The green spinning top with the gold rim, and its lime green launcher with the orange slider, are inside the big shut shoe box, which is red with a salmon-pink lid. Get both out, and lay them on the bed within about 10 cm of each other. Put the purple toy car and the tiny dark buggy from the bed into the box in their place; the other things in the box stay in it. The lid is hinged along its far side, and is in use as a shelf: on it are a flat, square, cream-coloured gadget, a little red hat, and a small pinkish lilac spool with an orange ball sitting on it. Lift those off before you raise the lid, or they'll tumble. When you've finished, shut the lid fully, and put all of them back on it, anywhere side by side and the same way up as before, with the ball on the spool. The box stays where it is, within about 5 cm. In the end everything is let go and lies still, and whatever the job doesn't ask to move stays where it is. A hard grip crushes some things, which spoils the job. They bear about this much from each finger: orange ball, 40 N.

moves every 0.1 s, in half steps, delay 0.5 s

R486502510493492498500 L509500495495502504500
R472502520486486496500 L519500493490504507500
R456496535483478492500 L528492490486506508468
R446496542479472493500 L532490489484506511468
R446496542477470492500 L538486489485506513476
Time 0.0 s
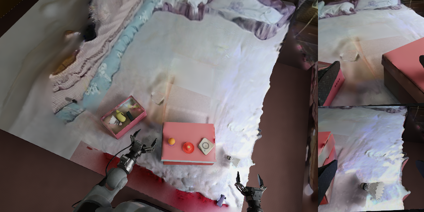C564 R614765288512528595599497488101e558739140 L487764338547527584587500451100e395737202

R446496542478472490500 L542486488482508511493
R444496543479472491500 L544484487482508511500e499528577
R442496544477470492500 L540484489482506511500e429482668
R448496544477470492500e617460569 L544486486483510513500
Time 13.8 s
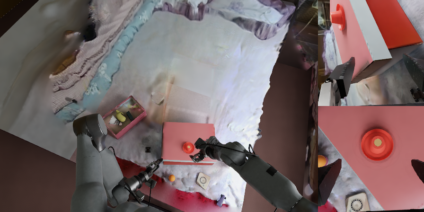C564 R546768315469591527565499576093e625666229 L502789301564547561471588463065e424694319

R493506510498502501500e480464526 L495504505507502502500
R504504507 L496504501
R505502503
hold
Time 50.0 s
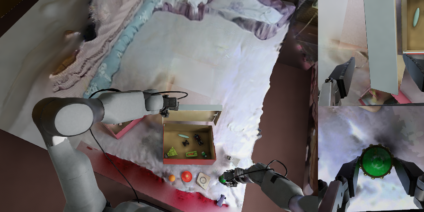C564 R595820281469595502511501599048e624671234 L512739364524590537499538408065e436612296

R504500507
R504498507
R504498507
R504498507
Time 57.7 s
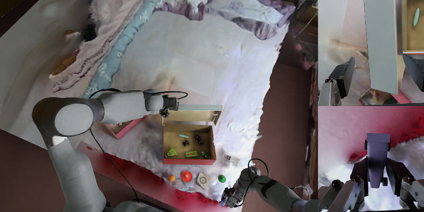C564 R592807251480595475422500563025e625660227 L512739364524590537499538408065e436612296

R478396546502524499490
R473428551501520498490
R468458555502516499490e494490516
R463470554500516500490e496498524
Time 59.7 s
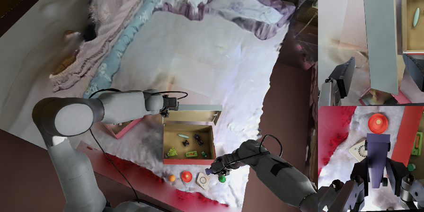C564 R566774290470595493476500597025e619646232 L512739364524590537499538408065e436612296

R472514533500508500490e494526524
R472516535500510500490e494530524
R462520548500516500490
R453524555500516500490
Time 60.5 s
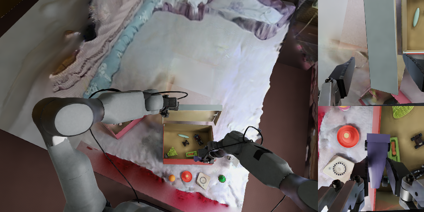C564 R552781307469595499496500600025e613654247 L512739364524590537499538408065e436612296

R472514535500510500490e489532520
R468514534501510502490
R462520548500516500490
R452526551500516500490
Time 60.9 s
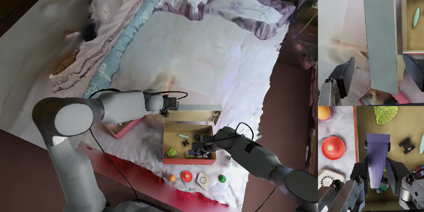C564 R545785315469595502505500600025e609658254 L512739364524590537499538408065e436612296

R470516533501510502490
R472518533501510502490
R466526547500516500490
R452532551498516501490
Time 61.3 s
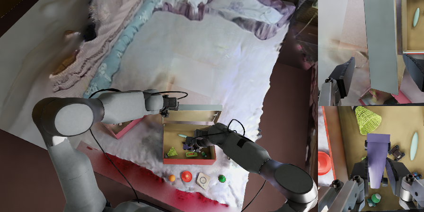C564 R538789324470595505515499599025e605664260 L512739364524590537499538408065e436612296

R471520531500510500490
R479530527500510500490
R473546530500514500490
R463556531500514500490
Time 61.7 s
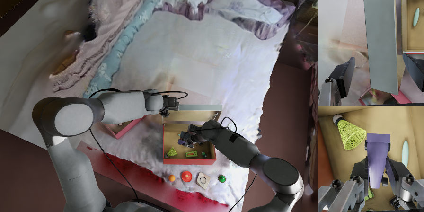C564 R532794332470595508524499597025e600670265 L512739364524590537499538408065e436612296

R476554517498508501490
R488550508
R495544504e490540501
R494536502e494536500
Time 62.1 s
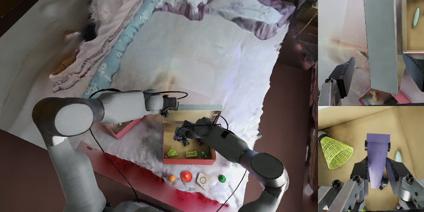C564 R526801340471595511533499594025e594677270 L512739364524590537499538408065e436612296

R492526500
R492516500
R494512502
R494514502
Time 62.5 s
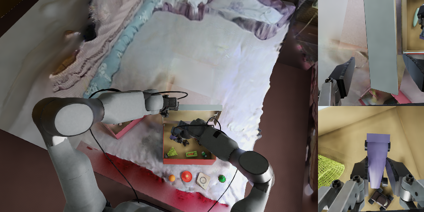C564 R523811342472595512536499593025e589686273 L512739364524590537499538408065e436612296

R494516502
R496516499
R496514501
R496512501
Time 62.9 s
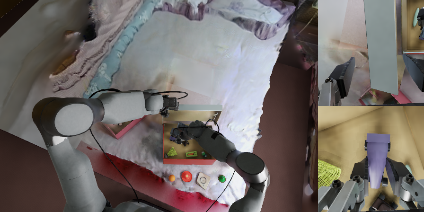C564 R523815342471595512536500593025e588690273 L512739364524590537499538408065e436612296

R496506499
Re503508497
hold
R496500499
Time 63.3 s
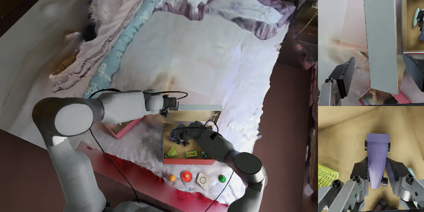C564 R522818342471595512536500593025e587692273 L512739364524590537499538408065e436612296

hold
hold
hold
hold
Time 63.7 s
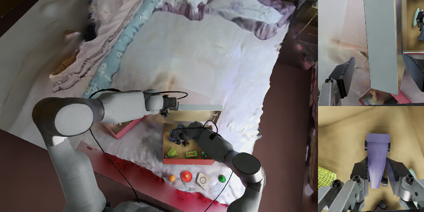C564 R522819342471595512536499593025e586693273 L512739364524590537499538408065e436612296

R498498501500500500517
R498498501500500500517
R498498501501500502514
R498498501500500500505
R505472496500496500500
R510446493500494500500
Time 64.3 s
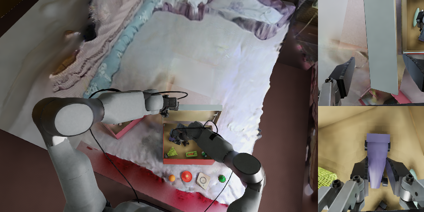C564 R522819342471595512536500593027e587694273 L512739364524590537499538408065e436612296

R534432486499482496506
R546432472496470493506
R559438467496466493505
R566444462494466493500e532456481
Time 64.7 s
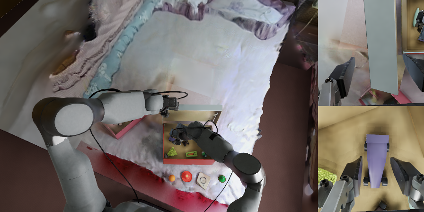C564 R522817341471595511535500594041e588691273 L512739364524590537499538408065e436612296

R566458462494470493500e533472478
R553464466497474497500
R540472472497480497500
R541490470496480495500
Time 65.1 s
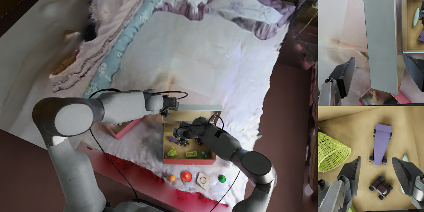C564 R530803336472596503517502599047e592681271 L512739364524590537499538408065e436612296

R539502468496480495500
R537506469497484497500e517506487
R529504477498486499500e517510487
R512512484498490499500
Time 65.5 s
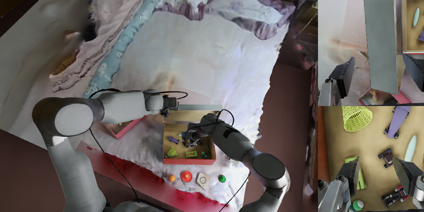C564 R542796329477597494498505600047e597674268 L512739364524590537499538408065e436612296

R504518491498492499500
R502520493498492499500
R505518496499494498500
R503516497499494498500
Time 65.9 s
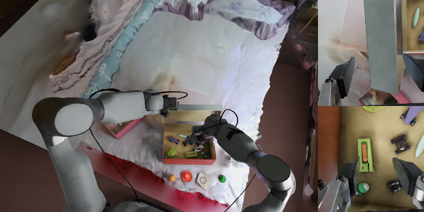C564 R549797323481598489485508599047e599673267 L512739364524590537499538408065e436612296

R503516497
R503516495500494500500e502520499
R503512497e503520497
R499506498
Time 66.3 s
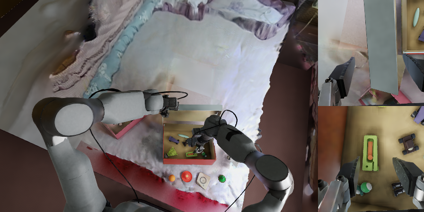C564 R550800322482598487480509597047e598675267 L512739364524590537499538408065e436612296

hold
hold
hold
hold
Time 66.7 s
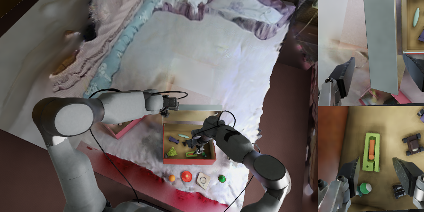C564 R550803321483598486476509597047e598677267 L512739364524590537499538408065e436612296

hold
hold
R498512499497500490500
R495522495495500481500
R490534488494500473500
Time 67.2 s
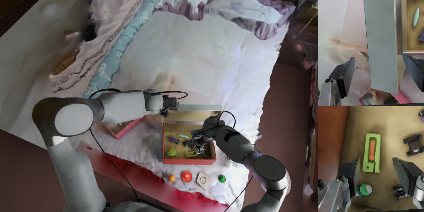C564 R550803321483598486476509597047e597678268 L512739364524590537499538408065e436612296

R499538490496500470500
R499530490496498478500e466532518
R500524494496500487500e481536507
R496522495497502490500
R497520497497500490500
R499516496498500494500
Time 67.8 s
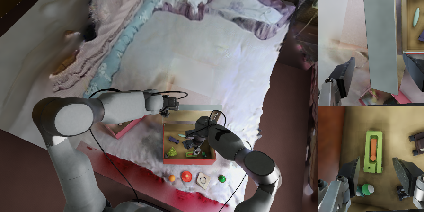C564 R550809320501599484479516596047e591680272 L512739364524590537499538408065e436612296

R503514497e503524495
R503514497e508528491
R496514495
R497510497
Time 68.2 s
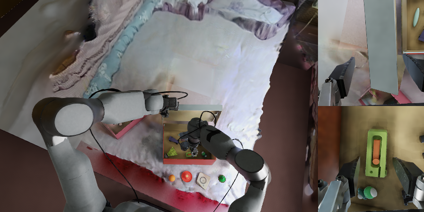C564 R550814319509598481481520596047e586685275 L512739364524590537499538408065e436612296

R499508498
R500504500500500500467
R500502500499500498467e501510498
R498500501499500498477e501510498
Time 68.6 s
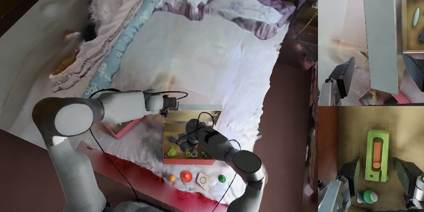C564 R550817318510598481481520596047e586689274 L512739364524590537499538408065e436612296

R495500497501500502484
R499500498500500500484
R499500498500500500484
hold
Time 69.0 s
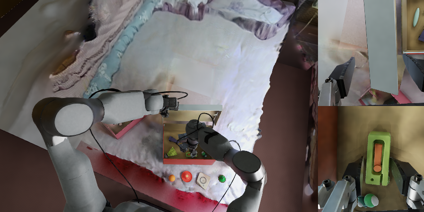C564 R551817318511598481481521596031e586690274 L512739364524590537499538408065e436612296

hold
hold
hold
R499476502
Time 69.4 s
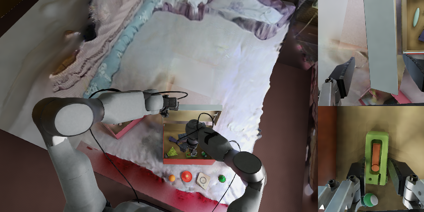C564 R550817318511598481481520596031e587690274 L512739364524590537499538408065e436612296

R497452505
R497418511500504500490
R497398511500508500490
R506390507502508499490
R512388497502506501490e539434476
R529404471501506502490
R543418453500506500490
R548454441
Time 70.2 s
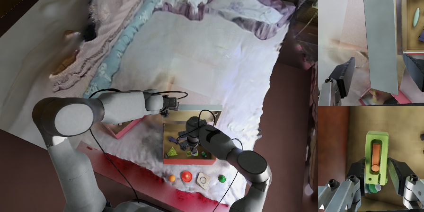C564 R550803318510597480484521596031e590682272 L512739364524590537499538408065e436612296

R542480442500502500490e543454454
R545496439500504500490e537458456
R531494464
R529504463500502500490
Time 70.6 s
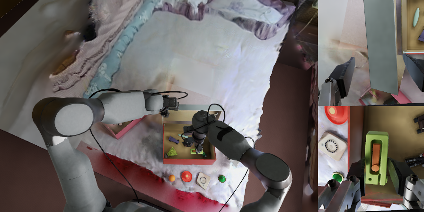C564 R556784313509598480490521597031e599670266 L512739364524590537499538408065e436612296

R534512453500504500490
R548516443e532482458
R526508466e512478478
R528508465500502500490
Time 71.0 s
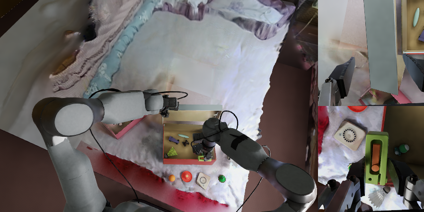C564 R564781303509598480492521597031e608663257 L512739364524590537499538408065e436612296

R537514454500504500490
R548518441500506500490
R526510466
R526514466500502500490
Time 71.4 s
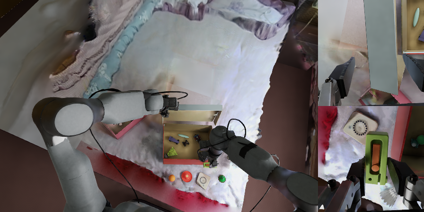C564 R571784294508598480494521598031e613661250 L512739364524590537499538408065e436612296

R534522457500502500490e516496468
R542528442498506501490e522498460
R526514466
R524522468
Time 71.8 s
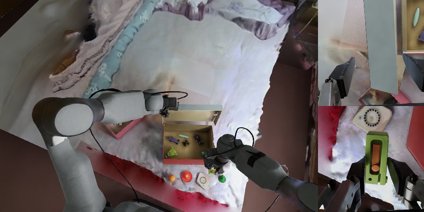C564 R578786286507598480497521598031e618660242 L512739364524590537499538408065e436612296

R529534465500502500490
R537542446498506499490
R522526467
R515534473498504501490
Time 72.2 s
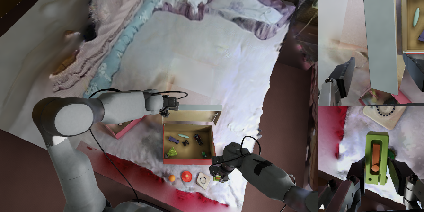C564 R585791277507598479500521598031e622661236 L512739364524590537499538408065e436612296

R520550474
R526560461500506500490
R518538476
R510534485
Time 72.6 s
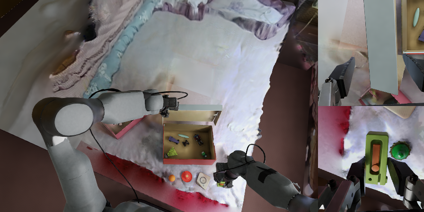C564 R590797270507598479502521598031e624664231 L512739364524590537499538408065e436612296

R507540496
R507542490498502501490
R507534494
R505526496
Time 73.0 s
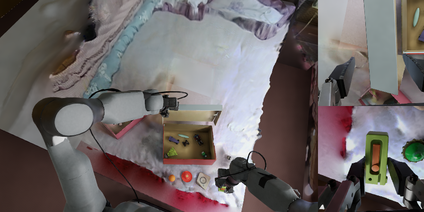C564 R594806264506598479505521598031e626668229 L512739364524590537499538408065e436612296

R502518499500502500490
R502514499
R502514501
R502516501
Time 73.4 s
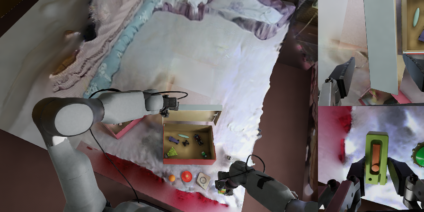C564 R595814263505598479506521598031e626672230 L512739364524590537499538408065e436612296

R501516502
R501516502
R501510502
R501504502e495496512
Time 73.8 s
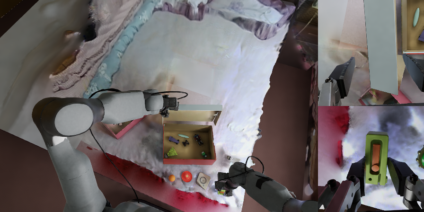C564 R595817262505598479507521598031e625674231 L512739364524590537499538408065e436612296

Re496494509
R505500503
R505500503
R505500503
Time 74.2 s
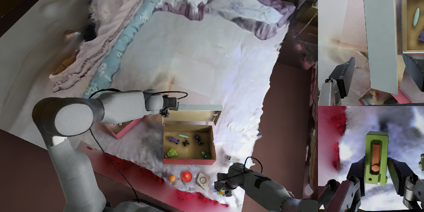C564 R595820262505598479507521598031e625676232 L512739364524590537499538408065e436612296

hold
hold
hold
R500500500500500500517
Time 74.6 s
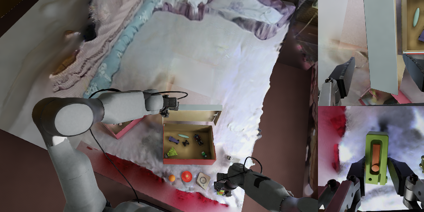C564 R595820262505598479507521598031e625675233 L512739364524590537499538408065e436612296

R500500500500500500517
R500498500500500500514
R500498500500500500505
R497472505
R497446511502502501500
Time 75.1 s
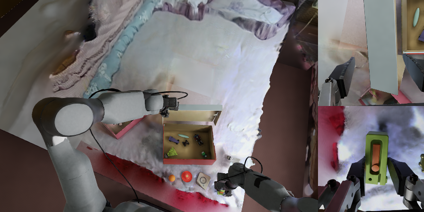C564 R595820262505598479507521598033e625675233 L512739364524590537499538408065e436612296

R474432526511512509540
R451432533515522517540
R435452533516522518532
R432472530515518515514
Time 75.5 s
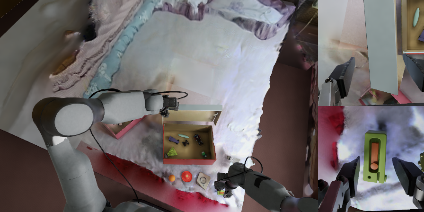C564 R595818262505597478507521597047e625674231 L512739364524590537499538408065e436612296

R439484519510514512505
R437492518510514514500
R431496522511516516500
R435498514508514514500
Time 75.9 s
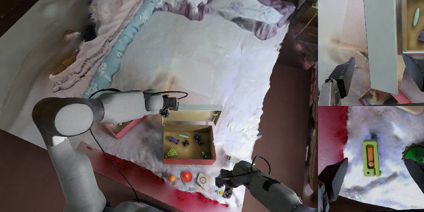C564 R588806269494599488518513598086e628670224 L512739364524590537499538408065e436612296

R436500516510514514500
R430502518510518514500
R435504512508516512500
R437504514510514512500
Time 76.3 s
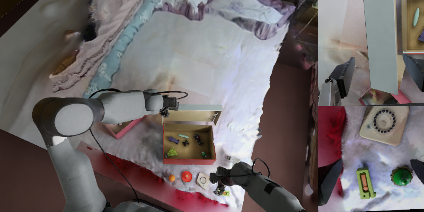C564 R575804274484599497528508596091e629672219 L512739364524590537499538408065e436612296

R443504512510514512500
R448504507507510510500e498510507
R456504506505508509500e498504513
R466502505504506507500
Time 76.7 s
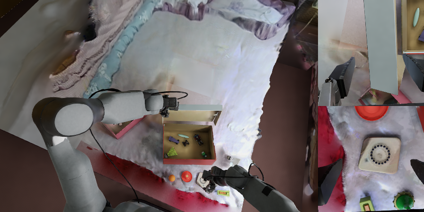C564 R562804279475597507538503592091e629677218 L512739364524590537499538408065e436612296

R472502504504506507500
R476500503504506505500
R480500502501504504500e497496511
R482500501501504504500e496492516
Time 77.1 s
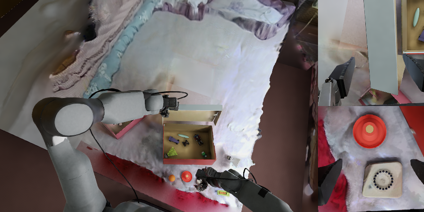C564 R552805282470594515546501589091e629681218 L512739364524590537499538408065e436612296

R484500502
R484500501503502503500
R484500501
R489500497
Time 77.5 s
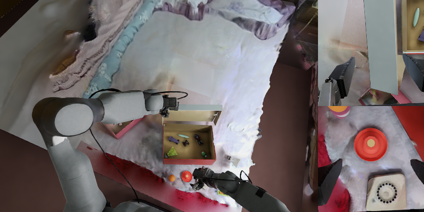C564 R547805283467592519550500587091e629682219 L512739364524590537499538408065e436612296

R494500500
R496500499
hold
hold
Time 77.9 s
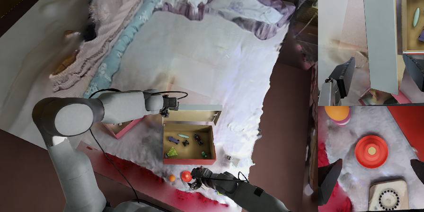C564 R545806284466592521551499586091e628682221 L512739364524590537499538408065e436612296

hold
R489528499 L501506483
R484556501500502500500 L503510466
R491546496 L504508470
